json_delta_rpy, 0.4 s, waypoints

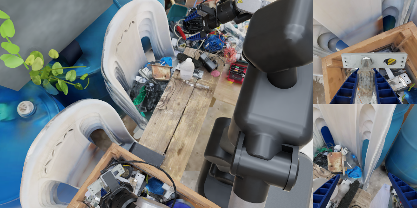R 349 -414 202, 76 31 -57, 39 -92 2, 102. L 400 401 236, 61 -20 -77, -49 -86 -16, 29. Camera 196 433 1295, 14 -36 -92, -94 -35 0

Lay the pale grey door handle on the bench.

{"left": {"position": {"x": -7.7, "y": -1.4, "z": 68.4}, "rotation": {"roll": 0.3, "pitch": -0.7, "yaw": -0.1}, "grip": 0.00}}
